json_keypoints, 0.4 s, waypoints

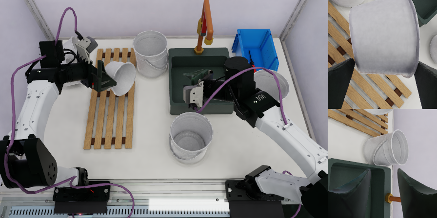R 286 -60 291, 37 88 -30, 60 3 80, 36. L 343 208 236, 52 -71 -47, -66 -69 29, 76. Camera -171 1 943, 48 1 -88, 0 -100 -1
{"right": {"points": [241.2, -165.0, 327.4, 268.8, -60.4, 268.5, 302.2, -58.8, 313.4]}, "left": {"points": [280.0, 292.5, 292.8, 311.2, 174.6, 250.0, 374.9, 240.7, 221.9]}}

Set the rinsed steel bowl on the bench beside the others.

{"right": {"points": [225.0, -170.5, 319.4, 246.6, -71.7, 248.9, 292.4, -74.2, 282.0]}, "left": {"points": [265.8, 329.6, 280.8, 329.6, 238.2, 228.4, 355.2, 283.9, 209.5]}}
